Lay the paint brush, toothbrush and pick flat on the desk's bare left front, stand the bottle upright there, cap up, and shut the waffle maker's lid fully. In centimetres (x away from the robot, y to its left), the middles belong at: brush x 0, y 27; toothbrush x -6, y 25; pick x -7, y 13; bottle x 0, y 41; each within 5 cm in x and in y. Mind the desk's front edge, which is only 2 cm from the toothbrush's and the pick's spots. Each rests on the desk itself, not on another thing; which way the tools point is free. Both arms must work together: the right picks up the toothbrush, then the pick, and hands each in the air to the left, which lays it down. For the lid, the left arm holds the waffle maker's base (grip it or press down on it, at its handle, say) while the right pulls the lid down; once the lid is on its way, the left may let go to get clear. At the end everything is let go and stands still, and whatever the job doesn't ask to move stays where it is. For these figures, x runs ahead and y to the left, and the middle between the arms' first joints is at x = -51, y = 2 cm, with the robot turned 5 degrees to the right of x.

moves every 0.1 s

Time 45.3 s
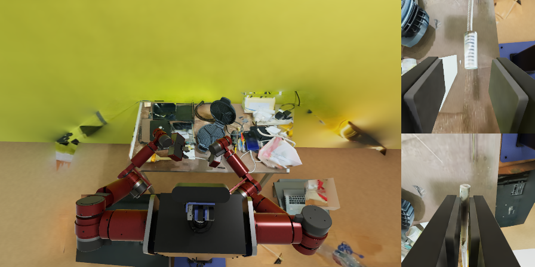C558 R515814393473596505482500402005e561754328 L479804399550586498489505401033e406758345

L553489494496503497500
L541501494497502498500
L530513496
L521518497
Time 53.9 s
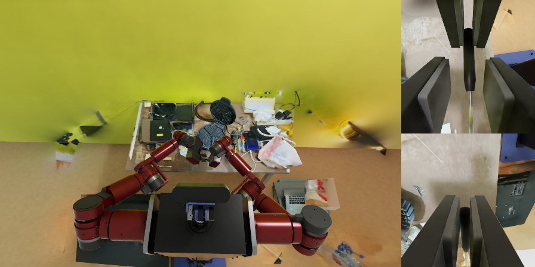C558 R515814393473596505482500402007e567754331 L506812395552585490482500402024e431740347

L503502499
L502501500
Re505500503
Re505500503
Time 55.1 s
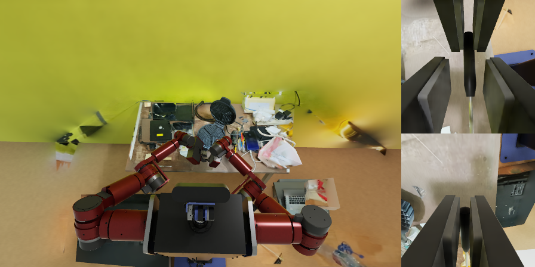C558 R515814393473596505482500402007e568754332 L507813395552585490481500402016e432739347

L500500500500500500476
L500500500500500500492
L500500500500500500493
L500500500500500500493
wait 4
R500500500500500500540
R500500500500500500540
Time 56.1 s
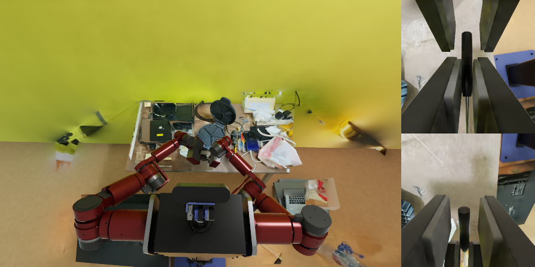C558 R515814393473596505482500402030e568754332 L507813395552585490481500402008e432739347

R500500500500500500540
R500500500500500500525
R500500500500500500509
hold
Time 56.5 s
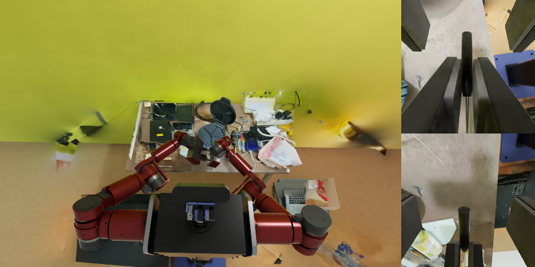C558 R515814393473596505482500402065e568755332 L507813395552585490481500402008e432740347

hold
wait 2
R513493500 L487500501
R525485499501501500500 L475500502
R534480513506507504500 L463507501499497498493
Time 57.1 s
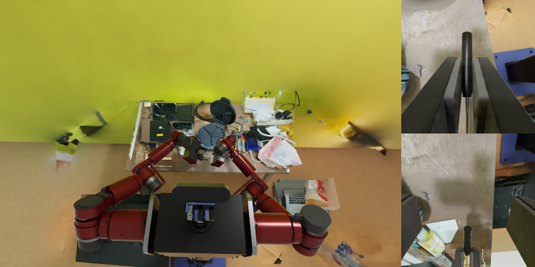C558 R522809394472596508480502402065e573758331 L500812395553584490481500402008e425748346

R539477526510512508500 L455508500499496497493
R538478533511515511500 L452514497499494496493
R535478537512517512500 L454515495499492494493
R534478539513518513500 L456518493499492494493
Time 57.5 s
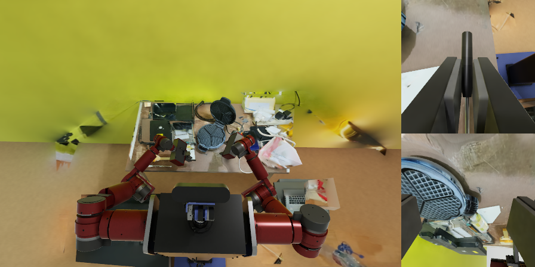C558 R538798408462586533456515411065e585767328 L481816395560580495490500400008e408765339

R532479541513517514500 L459519493499492494493
R530481542512516515500 L471522495499495496493
R528481543512516516500 L481525496499497498493
R526481547512516518500 L491523497
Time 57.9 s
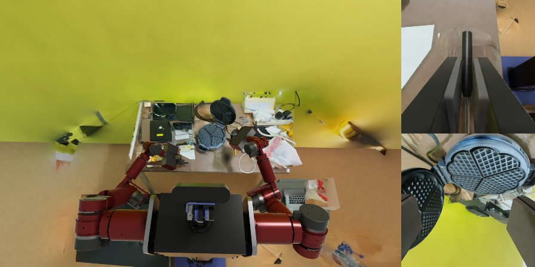C558 R550789428455566560432518429065e591771325 L470825394565576498497500400008e400773332

R523483547512515519500 L498520498
R518485543511513518500 L500513499
R515488539509510516500 L500509499
R511491531507507513500 L500506500
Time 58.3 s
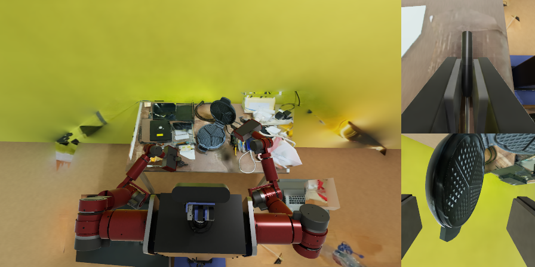C558 R558782446453541578417509445065e592771326 L470830393565576498498500400008e400773331

R507494522505505509500 L500504500
R504497511503503504500e495498502
hold
hold
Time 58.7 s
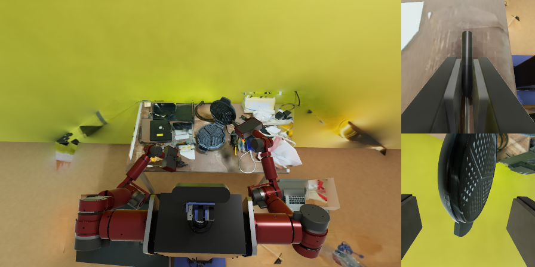C558 R560781450454536581414506449065e591771327 L470831393565576498498499400008e400773332

hold
hold
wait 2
L500500500500500500514
L500500500500500500513
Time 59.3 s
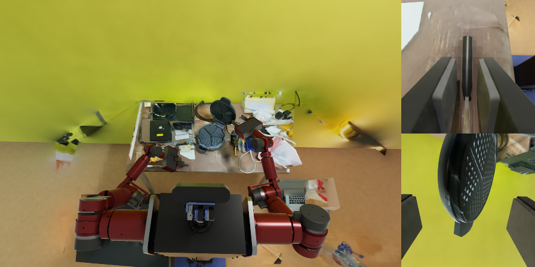C558 R560781450454536581414506449065e591771327 L470831393565576498498499400015e400773332

L500500500500500500505
hold
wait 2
R498502505499501501500 L500485500
R495504511 L500471500
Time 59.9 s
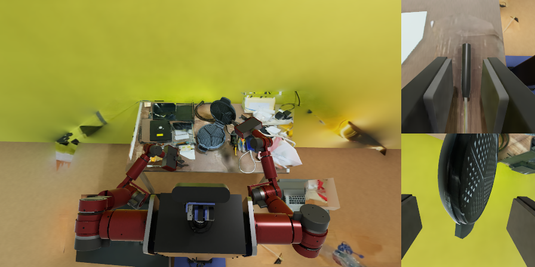C558 R559781452454536581414505449065e591769328 L470827393565576498498499400020e401774331

R493506516499502502500 L508463508502494497500
R493508519499503502500 L516457515504488494500
R492507517499502502500 L528474522505480490500
R493505514499502501500 L537493530506473487500
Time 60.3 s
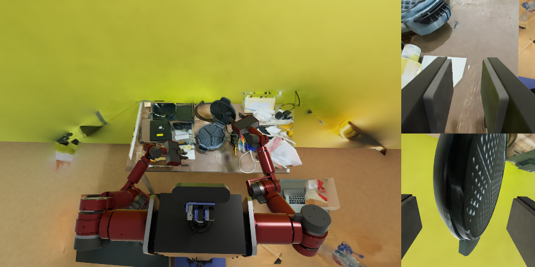C558 R557784459456535582412502452065e589765333 L477813401570570516517505402020e404776327

R494504511 L540500528505472486500
R494504509 L540500527505472485500
R496503508 L541502527506472485500
R497503506 L542503525505473486500
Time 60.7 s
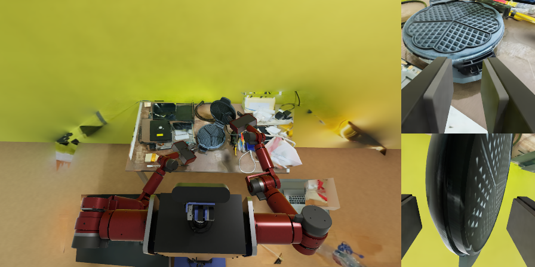C558 R555786463457536583412502453065e588760337 L495813417565548559565505424020e425779312

R498501504e501495504 L526501511501486492500e529492490
Re502498502 L512500497498499497500e497502501
R499501502 L507510505502495498500
R499502502e500497503 L506509506501494497500e507497500
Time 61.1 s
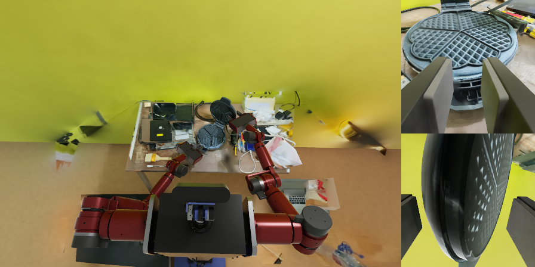C558 R554787465457536583412502453065e589758338 L501815420561543566573501432020e432777310

Re500498501 L505502498e496502502
Re500500500 L499501500e492503503
Re500500500 Le493503503
Re500500500 Le493503503
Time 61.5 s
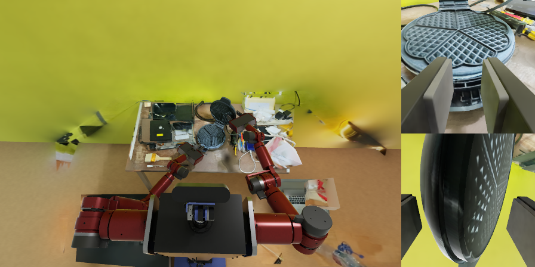C558 R554787465457536583412502453065e589758338 L502815420561543566573500432020e430778311

Re500500500 Le493502503
Re500500500 Le492503503
R499501502 L507508506502495498500
R498502504 L507513506502495498500
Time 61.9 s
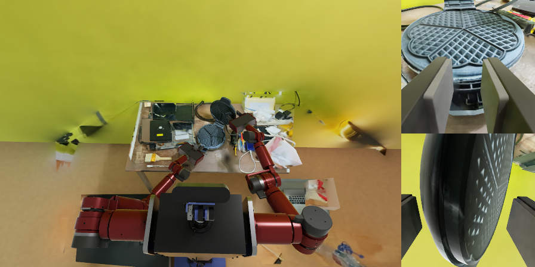C558 R554787465457536583412502453065e589757339 L502818421559541570576501435020e432776311

R497501505 L506511499
R498500504 L500506501
R498500503 L500503500
hold
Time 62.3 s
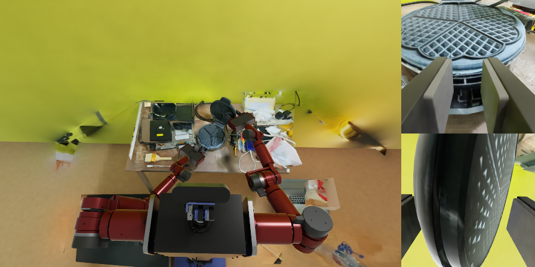C558 R553788467457536583412502453065e588754341 L503821421559541570576500435020e433775312

hold
hold
hold
hold
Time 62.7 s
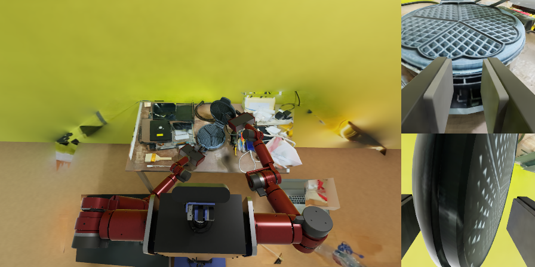C558 R553788467457536583412502453065e588754341 L503821421559541570576500435020e433775312

hold
hold
hold
hold
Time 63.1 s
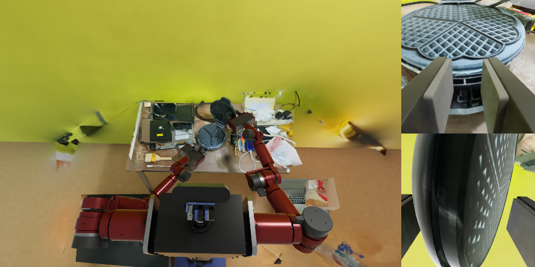C558 R553788467457536583412502453065e588754341 L503820421559541570576500435020e433775312

hold
L500501500
L500502500
hold
hold
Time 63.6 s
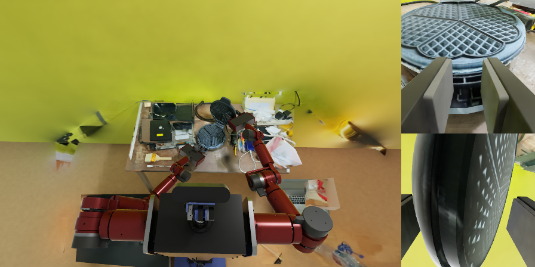C558 R553788467457536583412502453065e588754341 L503821421559541570576500435020e433775312

L500501500
L500502500
hold
hold
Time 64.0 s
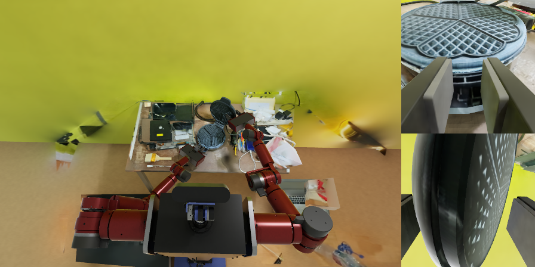C558 R553788467457536583412502453065e588754341 L503821421559540570576500435020e433775312

hold
L500501500
R497500497
R495500494501499499500
R490501486505496491500
R487500480508493484500
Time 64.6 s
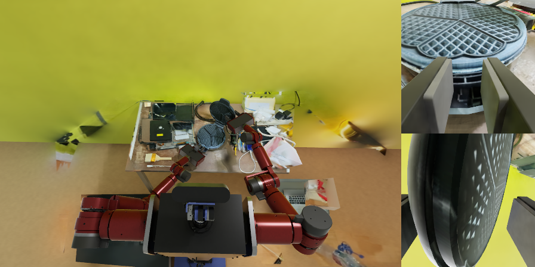C558 R550787463457536583415514450066e587759337 L503821421559540570576500435020e433775312

R485504475510491482500 L500501500
R485505473511491480500
R484509471510492480500
R484509470511491481500
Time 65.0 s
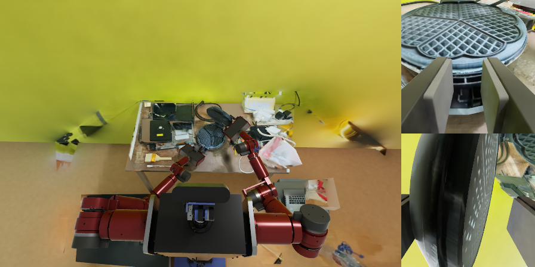C558 R543788452457535583432547444066e585769327 L503821421559540570576500435020e433775312

R486513472510492483500
R489515476508493484500
R492513481506494487500
R495510486505496491500 L500502500
